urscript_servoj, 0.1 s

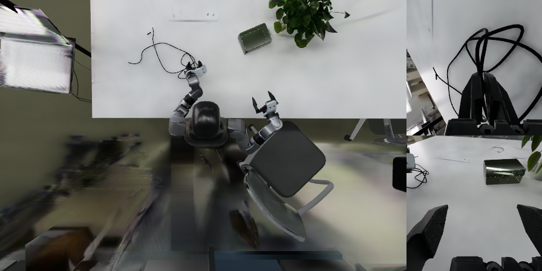R joints 23 -20 -69 -36 30 42 73, 164 -285 166, 89 35 -29, 35 -94 -3, 82. L joints -35 3 -32 -1 103 60 -78, 347 97 60, 69 21 -69, -63 -29 -72, 3. Camera -4 17 1333, -3 0 -100, 0 -100 0
servoj([0.4029, -0.3464, -1.1974, -0.6297, 0.5218, 0.7415, 1.2696]) # right
rq_move(0) # right
servoj([-0.6125, 0.0575, -0.5539, -0.0172, 1.8015, 1.0493, -1.3607]) # left
rq_move(244) # left

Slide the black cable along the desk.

servoj([-0.6327, 0.0785, -0.6125, -0.0074, 1.8023, 1.1147, -1.3581]) # left
rq_move(255) # left
